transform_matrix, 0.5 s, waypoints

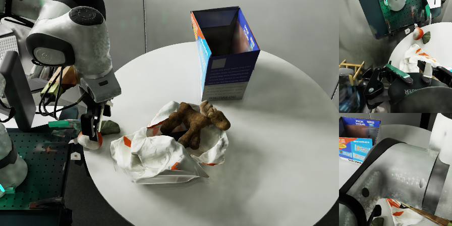R 354 -57 280, 0 -7 -100, 24 97 -7, 88. Camera 548 -777 1179, -1 65 -76, 100 3 1
matrix: -0.970 0.243 0.002 0.354 0.242 0.968 -0.071 -0.057 -0.019 -0.068 -0.997 0.280; gripper: 0.088

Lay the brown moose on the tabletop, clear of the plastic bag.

matrix: -0.964 0.265 0.012 0.393 0.265 0.963 -0.050 -0.037 -0.024 -0.045 -0.999 0.268; gripper: 0.066
